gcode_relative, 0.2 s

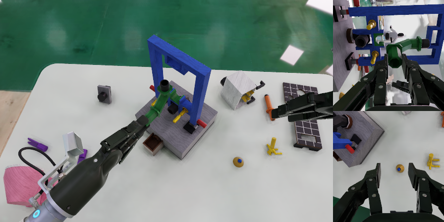R 465 -260 223, 26 37 -89, 1 -93 -38, 45. L 451 71 205, 77 -64 0, -1 -1 100, 22. Camera 238 -3 651, 49 4 -87, 2 -100 -3

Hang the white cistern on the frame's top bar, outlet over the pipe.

T1 G91 G1 X0.0 Y0.0 Z0.0 A0.0 B0.0 C0.0 S46.4
T2 G91 G1 X7.0 Y-5.2 Z-0.3 A0.0 B0.0 C0.0 S9.5
